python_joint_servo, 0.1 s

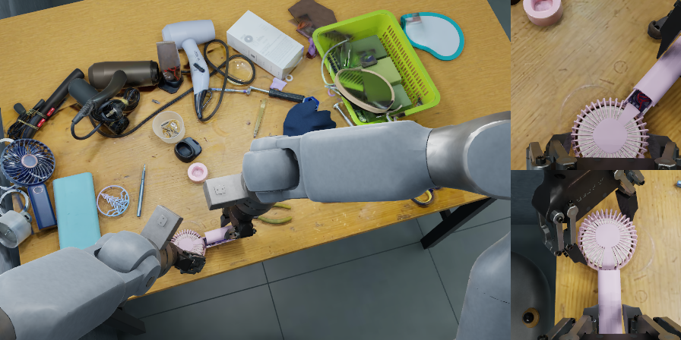R joints -108 -72 71 107 92 -27 -25, 405 17 58, 2 30 -95, 100 -1 1, 22. L joints 100 67 -49 -122 -126 15 -3, 406 99 11, 23 -26 -94, -76 -66 0, 72. Camera 128 40 1065, 35 -11 -93, -29 -96 0
right.servo_j([-1.893, -1.257, 1.233, 1.868, 1.606, -0.465, -0.444])
right.gripper.move(0.022)
left.servo_j([1.751, 1.174, -0.854, -2.131, -2.203, 0.256, -0.045])
left.gripper.move(0.072)

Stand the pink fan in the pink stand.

right.servo_j([-1.932, -1.279, 1.234, 1.855, 1.610, -0.455, -0.414])
right.gripper.move(0.010)
left.servo_j([1.754, 1.176, -0.853, -2.131, -2.202, 0.260, -0.043])
left.gripper.move(0.057)
